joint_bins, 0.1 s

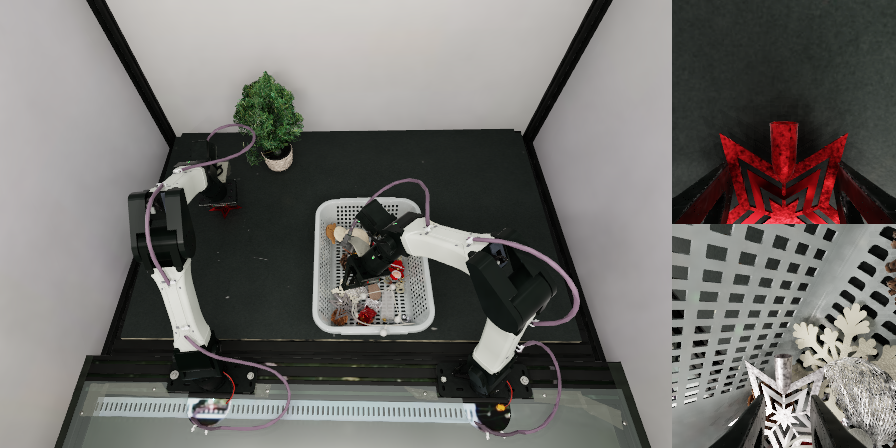R joints 40 100 61 -38 -36 15, 200 -6 69, -23 58 -79, 41 -67 -61, 24. L joints 6 122 88 -35 1 1, 483 354 25, 36 1 -93, 9 -100 2, 52. Camera -182 -16 941, 54 4 -84, 2 -100 -4

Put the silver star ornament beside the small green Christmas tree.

130 130 127 132 129 130 63 128 128 128 128 128 128 129
